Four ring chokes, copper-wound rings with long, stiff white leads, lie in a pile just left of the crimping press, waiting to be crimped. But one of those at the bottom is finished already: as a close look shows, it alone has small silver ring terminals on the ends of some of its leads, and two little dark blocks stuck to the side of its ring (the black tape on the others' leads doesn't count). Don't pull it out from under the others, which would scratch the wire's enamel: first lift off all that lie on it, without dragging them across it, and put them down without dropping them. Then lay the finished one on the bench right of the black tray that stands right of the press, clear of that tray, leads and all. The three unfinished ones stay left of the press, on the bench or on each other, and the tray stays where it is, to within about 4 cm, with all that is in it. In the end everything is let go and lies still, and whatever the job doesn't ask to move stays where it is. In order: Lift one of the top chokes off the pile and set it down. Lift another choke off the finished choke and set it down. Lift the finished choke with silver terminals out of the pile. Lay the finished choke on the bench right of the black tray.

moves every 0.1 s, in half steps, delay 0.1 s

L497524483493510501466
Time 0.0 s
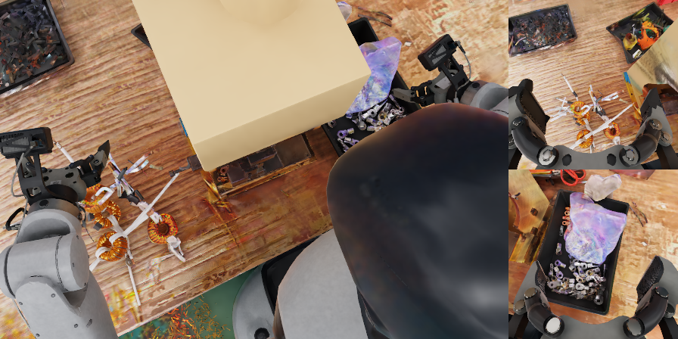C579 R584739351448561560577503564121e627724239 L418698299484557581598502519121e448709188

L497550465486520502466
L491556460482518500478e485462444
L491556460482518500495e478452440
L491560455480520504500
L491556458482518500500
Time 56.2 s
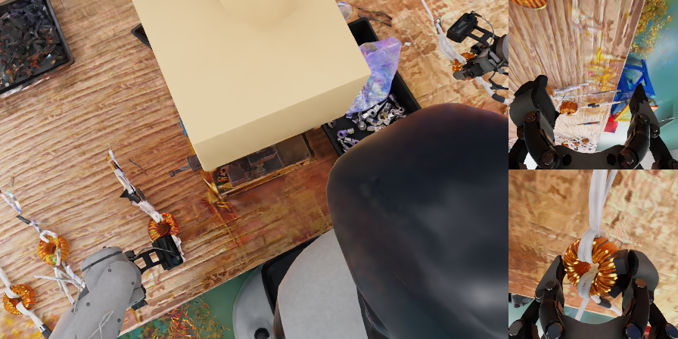C579 R633780372481596519573501569075e661674296 L433762237489599495549501413095e427656176

R497522512497510496490e488536503
R502516510e492526498
R509522504
R512524499
R508518502
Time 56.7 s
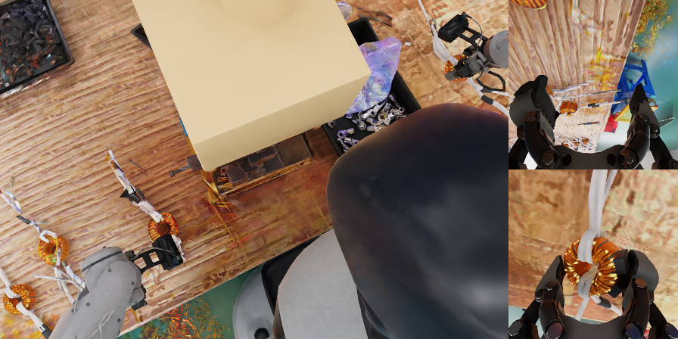C579 R632787373483597517577501564075e657682298 L433762237489599495549501413095e427656176

R508514502
R508512502
R507510503
R509510504
R510510503
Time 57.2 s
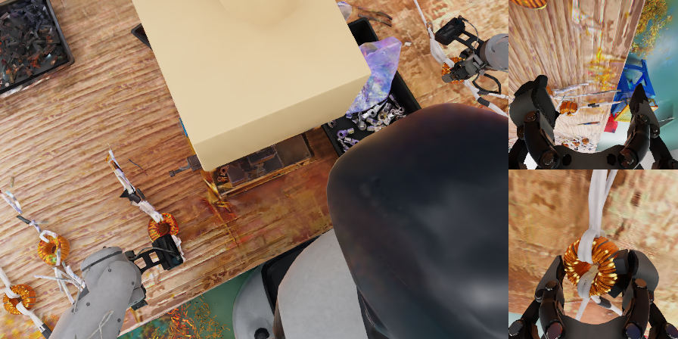C579 R631791373483597517577502564075e656685298 L433762237489599495549501413095e427656176

R510506503
R510502503
R510500503
R510498503
R510498503
R510498503
R510498503
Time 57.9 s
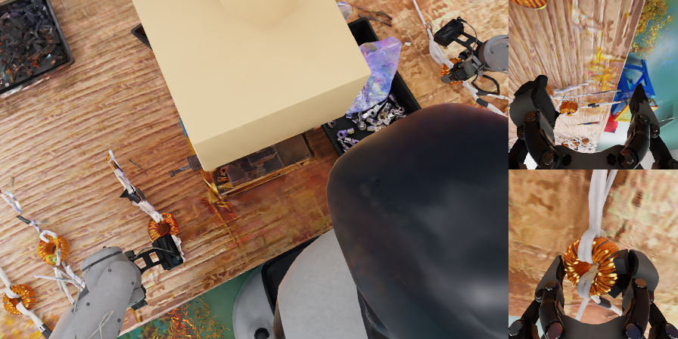C579 R632792373484597517577502564075e655686299 L433762237489599495549501413095e427656176

R508498502
R504498502
hold
hold
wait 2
R500500500500500500526
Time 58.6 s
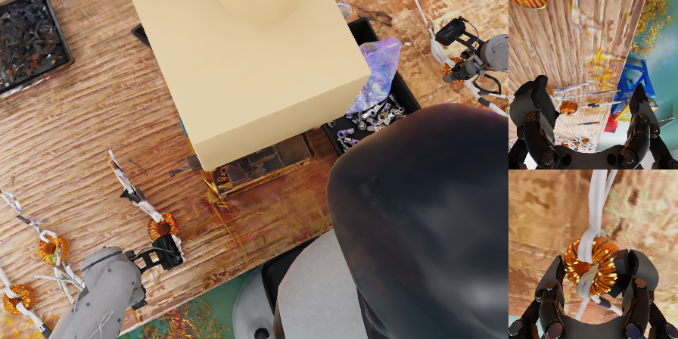C579 R632791374484597518577501564075e655686299 L433762237489599495549501413095e427656176

R500500500500500500526
R501502498500500500522
R500504496498500499505
R500504496
R499504497
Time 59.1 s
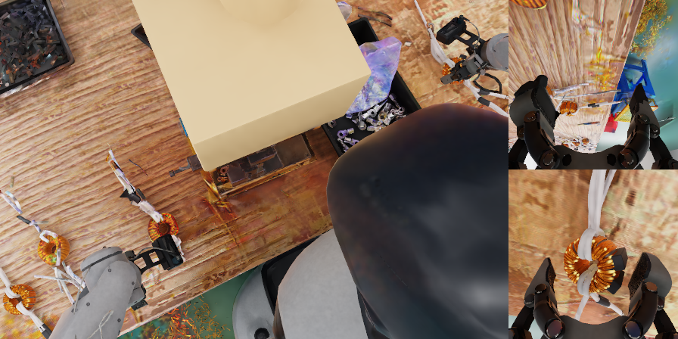C579 R633791374484597518577501564100e656685298 L433762237489599495549501413095e427656176

hold
R505464494
R511428487
R518408491504500502500
R518408491505500503500
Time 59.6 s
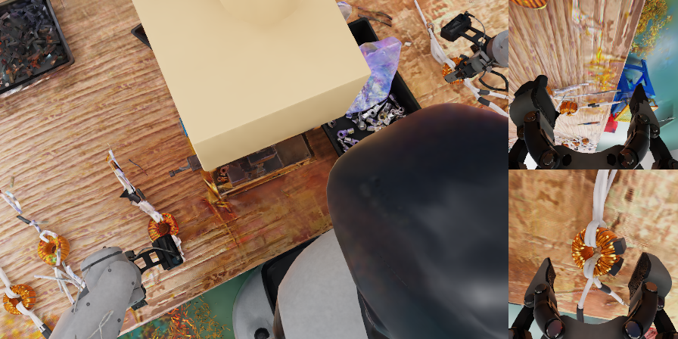C579 R633782373483597518577502564100e659678297 L433762237489599495549501413095e427656176

R517408493509500504500
R513406495512500508500
R515408492510500507500
R516410490511500505500
R512448493506500501500
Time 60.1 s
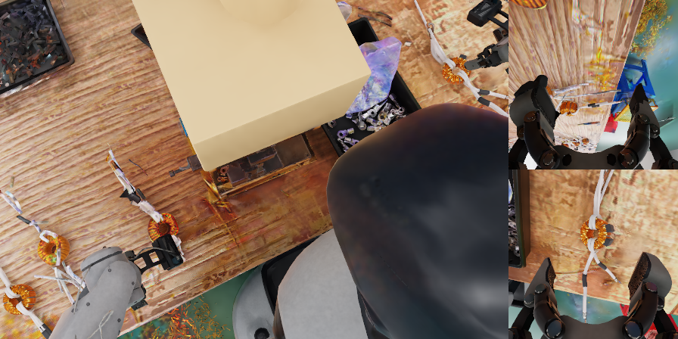C579 R634759371476593526577502564100e665656292 L433762237489599495549501413095e427656176

R509484495
hold
hold
hold
hold
